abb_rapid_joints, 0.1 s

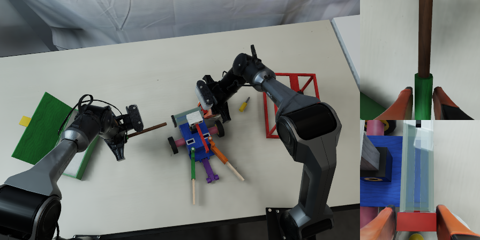R joints 12 121 -83 37 64 -109, 365 -98 75, -11 50 -86, 97 22 0, 31. L joints -14 100 -60 -2 48 59, 306 174 79, 12 -3 -99, -97 -21 -11, 16. Camera 9 -5 867, 39 -1 -92, -12 -99 -4
T_ROB_R: MoveAbsJ [12.2,121.3,-83.3,36.9,63.8,-109.2], vmax, fine, tool0;
T_ROB_R: g_MoveTo 31.1;
T_ROB_L: MoveAbsJ [-13.6,100.4,-59.8,-1.9,47.9,59.0], vmax, fine, tool0;
T_ROB_L: g_MoveTo 15.8;

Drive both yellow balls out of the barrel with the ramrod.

T_ROB_R: g_MoveTo 0.0;
T_ROB_L: MoveAbsJ [-11.4,100.1,-59.3,-1.8,48.1,57.9], vmax, fine, tool0;
T_ROB_L: g_MoveTo 0.0;
